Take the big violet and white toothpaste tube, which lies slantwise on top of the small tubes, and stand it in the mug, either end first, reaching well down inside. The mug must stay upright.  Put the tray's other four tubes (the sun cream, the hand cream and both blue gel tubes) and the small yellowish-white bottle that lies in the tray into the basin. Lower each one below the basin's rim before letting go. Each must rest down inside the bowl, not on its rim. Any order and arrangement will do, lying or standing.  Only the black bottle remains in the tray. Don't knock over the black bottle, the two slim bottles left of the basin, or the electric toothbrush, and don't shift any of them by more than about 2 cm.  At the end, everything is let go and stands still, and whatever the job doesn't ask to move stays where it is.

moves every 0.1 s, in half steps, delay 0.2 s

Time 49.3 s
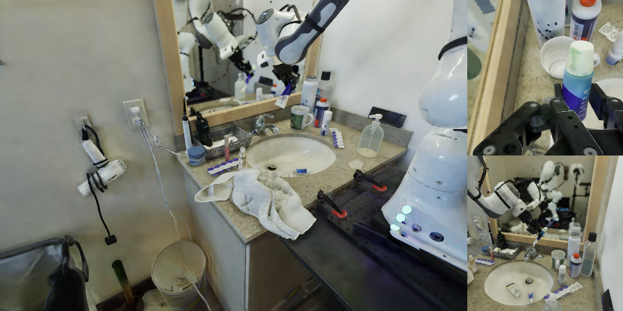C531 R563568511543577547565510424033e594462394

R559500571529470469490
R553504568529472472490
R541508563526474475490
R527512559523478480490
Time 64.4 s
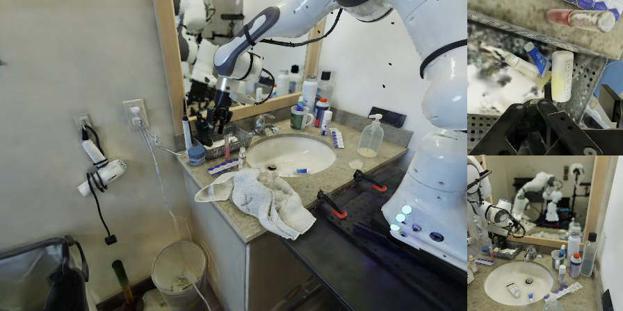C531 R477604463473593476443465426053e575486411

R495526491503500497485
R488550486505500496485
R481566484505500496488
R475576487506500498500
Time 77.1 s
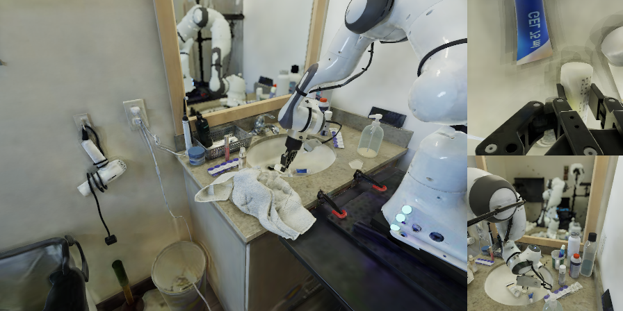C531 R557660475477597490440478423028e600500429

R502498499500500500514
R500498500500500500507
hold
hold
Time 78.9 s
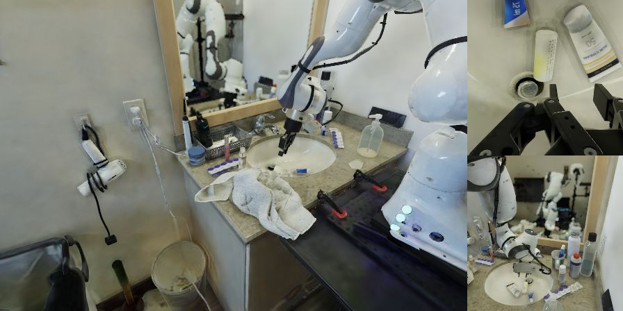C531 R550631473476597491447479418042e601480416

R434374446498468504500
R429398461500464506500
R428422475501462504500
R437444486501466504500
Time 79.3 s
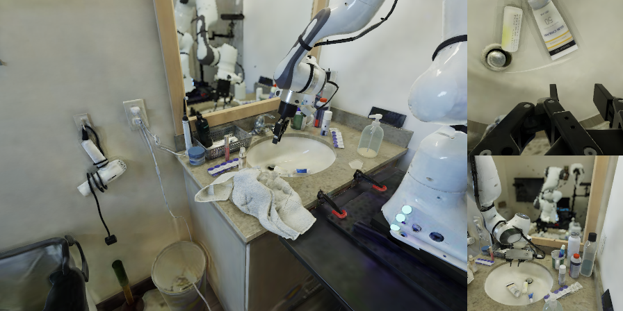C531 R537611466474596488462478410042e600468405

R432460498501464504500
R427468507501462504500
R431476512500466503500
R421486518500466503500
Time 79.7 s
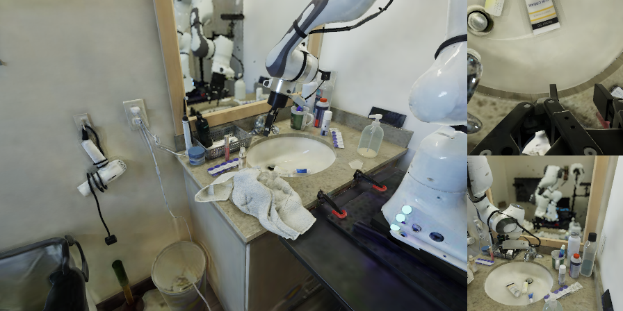C531 R526603465473595485478479405042e598467402

R415496521501466504500
R410504525501466504500
R409514529500466503500
R408520532498468504500
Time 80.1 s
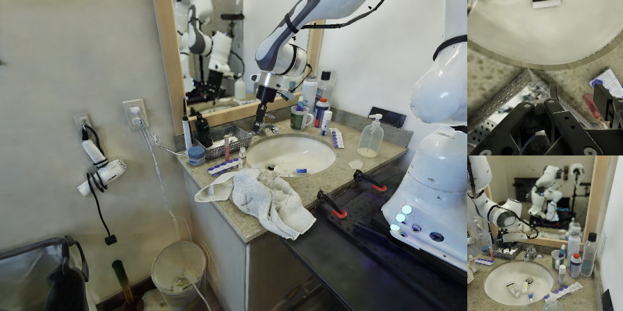C531 R514600466473595483495481402042e594470405

R412526536498472504500
R435524532497480503500
R445526529498484501500
R455524528498486501500
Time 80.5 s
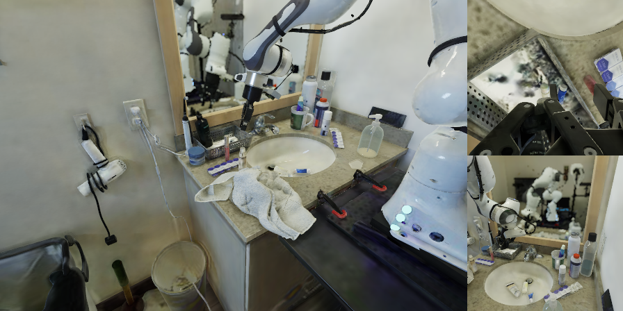C531 R503601469473594481507482402042e590475409

R458522525500486500500
R464518523499488498500
R470518521499488498500
R477516520499490498500
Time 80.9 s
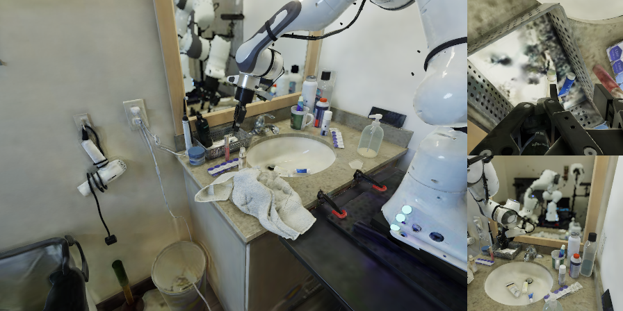C531 R496603471473594480513482402042e587481413

R483516520499492498500
R484516519499492498500
R486516517500492497500
R486514517500494497500
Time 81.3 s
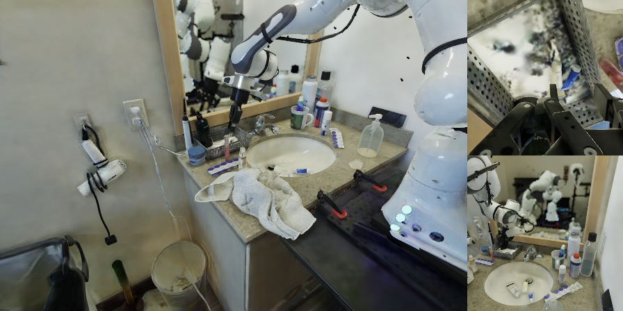C531 R492604472473594479517483403042e585484415

R492514515499496496500
R498512513
R503512513
R506510513
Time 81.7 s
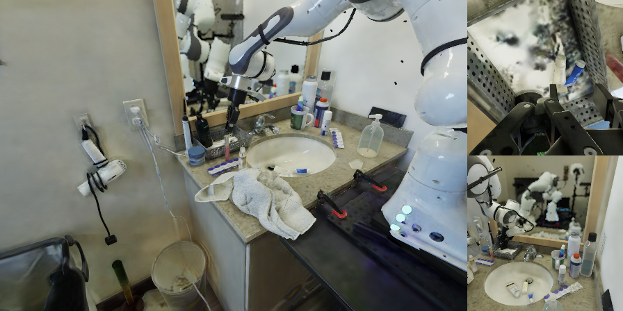C531 R490605473473594478518483403042e584486416

R508510512
R509510511
R506510510
R504508507
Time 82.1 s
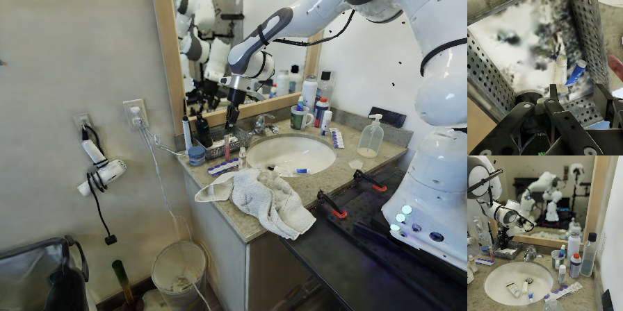C531 R490605473474594478519483403042e584487416

R503504503
hold
hold
R502496499
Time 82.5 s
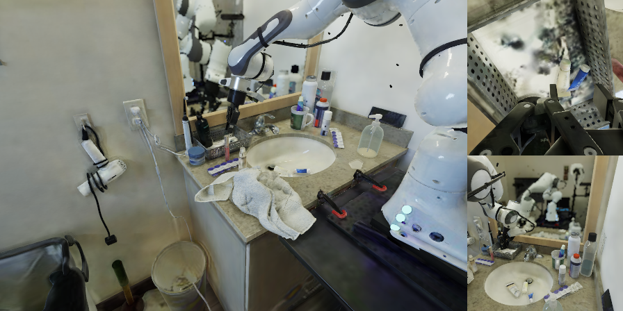C531 R490606474475594478519482404042e583488417

R502496499
R502496499
R500496497
R500496497
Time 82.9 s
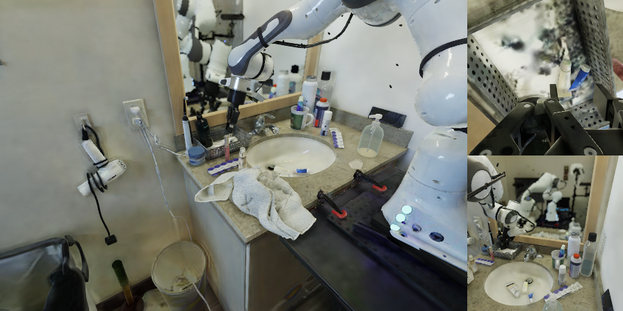C531 R490606475475594478518482403042e583488417

R500496497
R500496497
R500496497
R492526491502500499490
R488550486503500495490
R483564483503500495493
R477574486503502495500
R475572493505502496500
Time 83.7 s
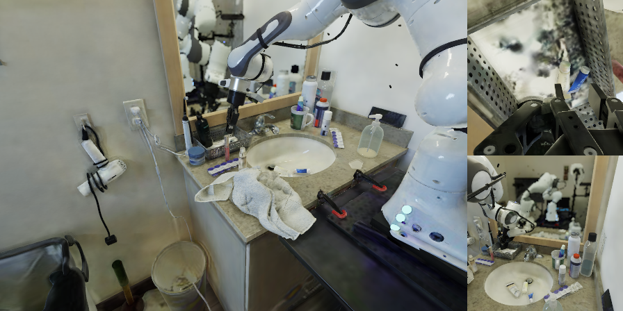C531 R490610472477595477518481404032e582490417

R477564501506502498500
R481550509506502500500
R484542512506502500500
R485536513506502500500
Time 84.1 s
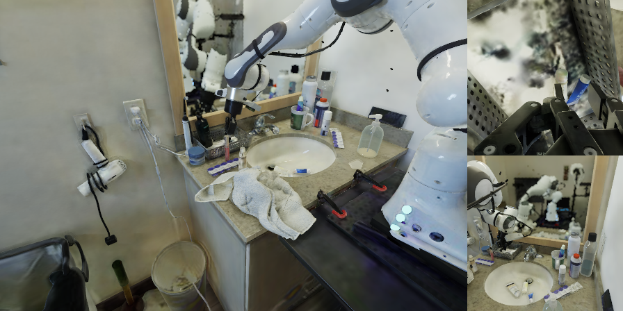C531 R488617469479595477518480404032e580493418

R485534513506502500500
R484534512507502502500
R485534510507502502500
R485536510506500500500
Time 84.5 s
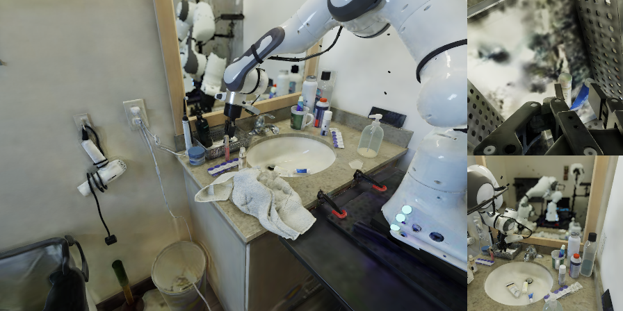C531 R487620469479595477518480404032e579495419

R487532509
R488526510
R489522512506502500500
R491518513506502500500
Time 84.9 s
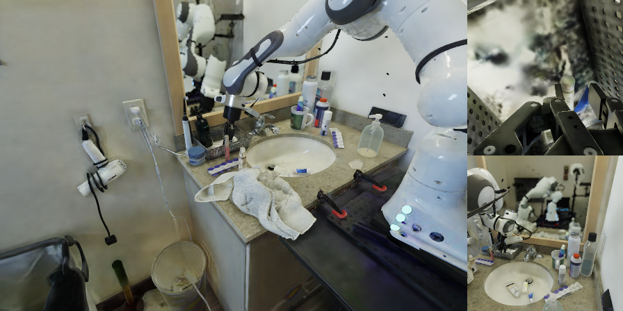C531 R487623469479595477518480404032e578497419

R491516513506502500500
R491516513506500500500
R491514508
R491512505
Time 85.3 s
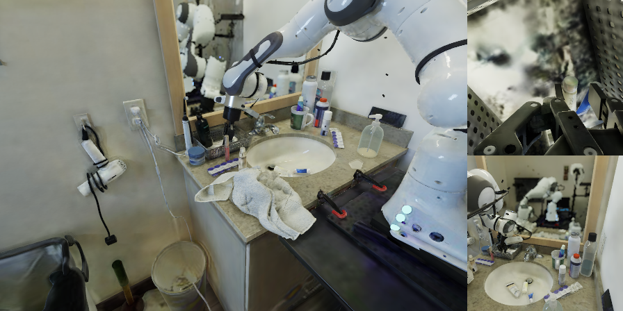C531 R486624470479595478518482403032e577498419

R495506504
hold
hold
R503496500
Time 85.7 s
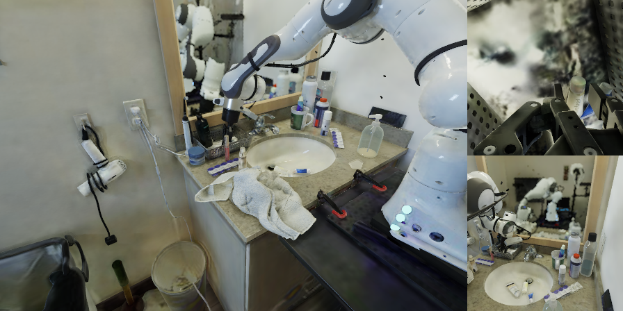C531 R485625471479595479518483403032e576499419

R503498497
R502498496
R502498496
R502498496
R502498496
R502498496
R502498496
R502498496500500500468
R502498496500500500468
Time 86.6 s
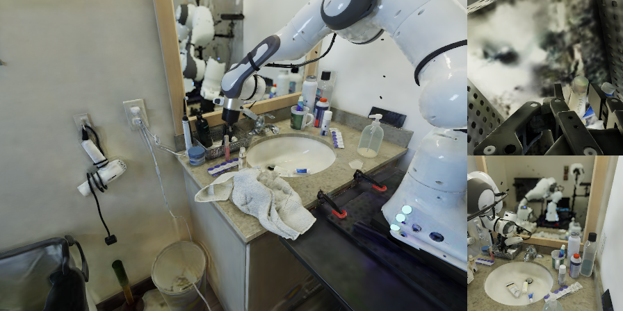C531 R485625471479595480518483403030e576499419

R502498496500500500472
R502498496500500500481
R502498496500500500482
R502498496500500500482
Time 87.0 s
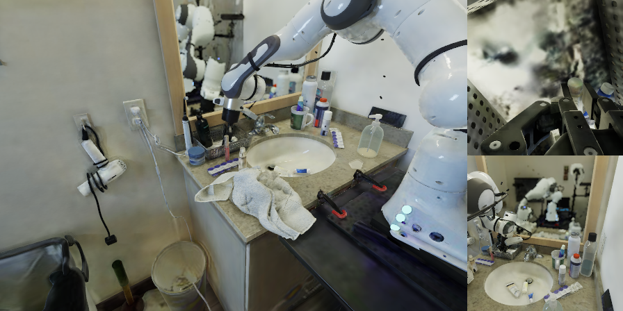C531 R485625471479595479518483403019e576499419

R502498496
R502498496
R502498496
hold
R508476501
R514454504
R521424506
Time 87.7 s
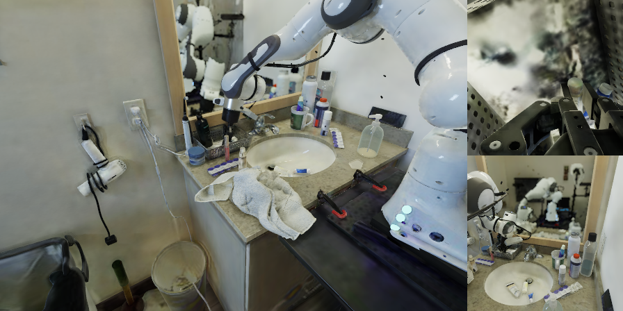C531 R486625470479596479518483403019e576498419

R526400506
R534382500
R537374494
R532408491
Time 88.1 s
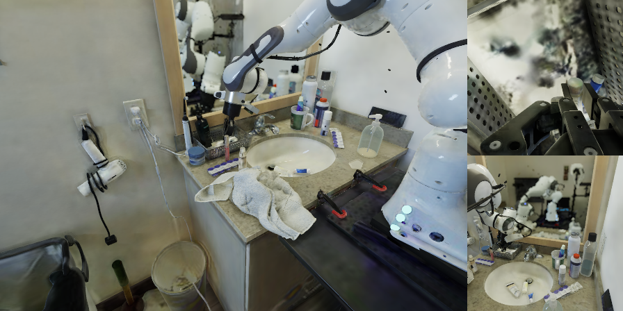C531 R488612472478596481517485403019e580490416

R523444490
R515476490
R508496491
R503500495
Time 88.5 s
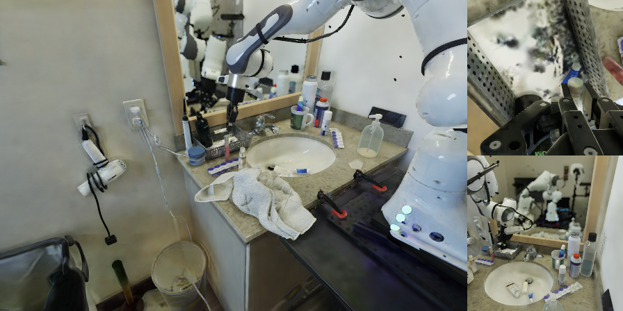C531 R491603472479596481517485403019e583484413

hold
R500494503
R498494504
R498494504
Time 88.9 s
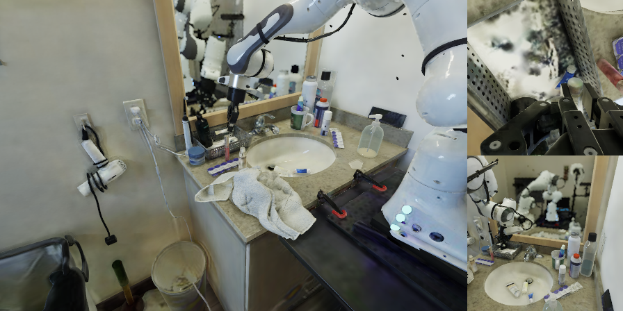C531 R492603471479596480517484403019e583483413

R495496504
R495496504
R495498504
R497500503
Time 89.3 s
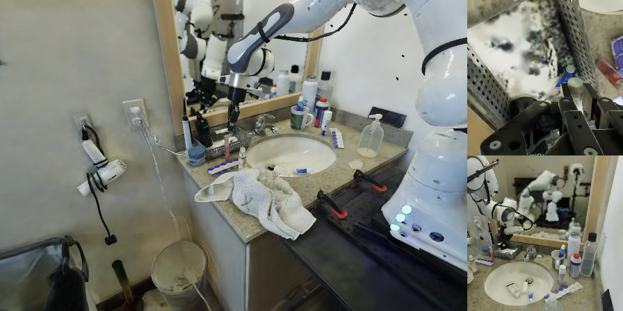C531 R492602471479595479517483403019e583483413

R498502501
R497504500
R497504500
R527504495
R557504490499504498490
R585502485
R605498481500506497490
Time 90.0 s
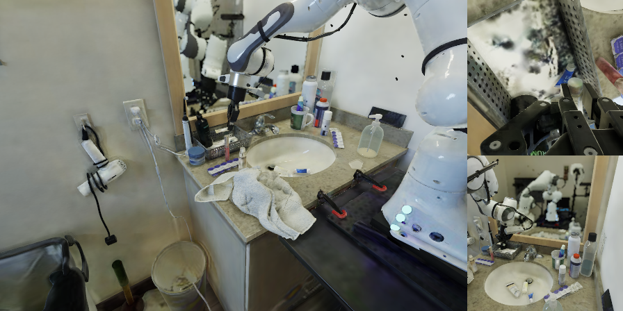C531 R494603471479595478517482403019e585482413

R611492478503506497490
R611490473505506496490
R610494471506508495490
R609500470506508495490
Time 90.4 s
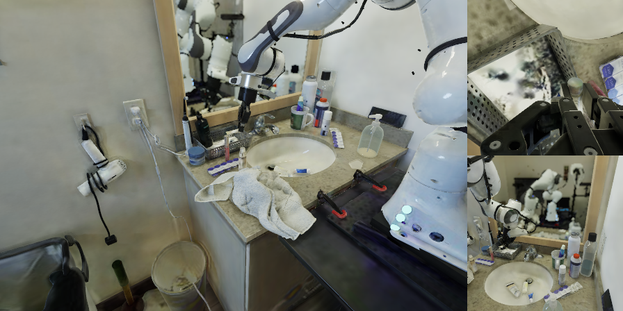C531 R509604470480595477514480403019e591477411

R609504470505510493490
R608510472505512493490
R610516474505514490490
R609518477505514490490
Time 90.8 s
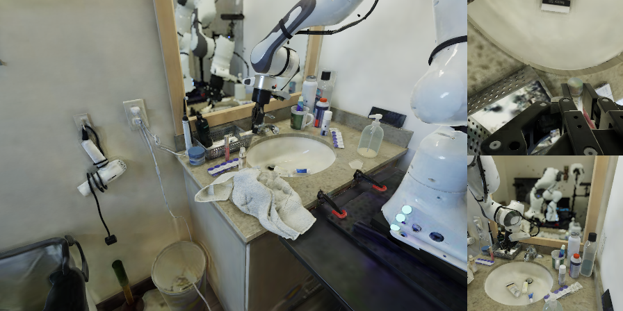C531 R523605466481595477509478403019e596472408

R608522478505516490490
R606524479506518489490
R605526481506518489490
R602528480505518488490
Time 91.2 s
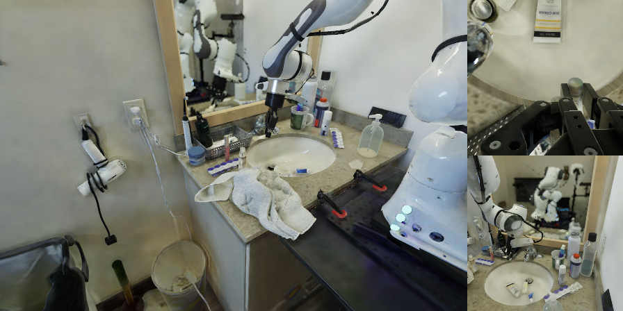C531 R537610464484596477502477403019e599470406

R601530482505520488490
R599532483504520486490
R599534483504522486490
R596538483504522486490
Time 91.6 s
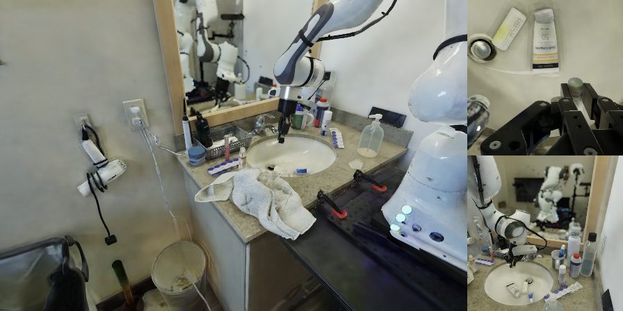C531 R549615462487596477495476403019e601469406

R595540484505522485490
R592546487505522485490
R587552488505520485490
R586558489505520485490
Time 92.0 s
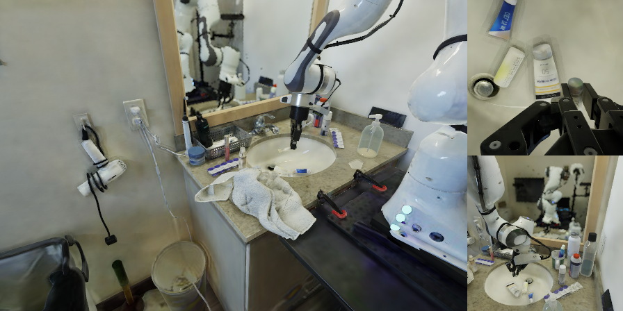C531 R562622460490597477484476404019e603469406

R582566490504520486490
R578574493504518486490
R576576493504518486490
R564582495502516487490
